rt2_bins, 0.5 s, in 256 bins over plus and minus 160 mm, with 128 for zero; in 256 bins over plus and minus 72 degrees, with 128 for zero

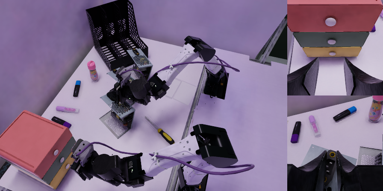R 441 80 167, 98 -13 -12, -15 -98 -17, 15. L 404 421 201, 98 -7 -18, -7 -100 0, 38. Camera 84 595 942, 21 -57 -80, -94 -35 0

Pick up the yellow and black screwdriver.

0 69 123 146 86 151 150 113 128 128 128 128 128 128 138
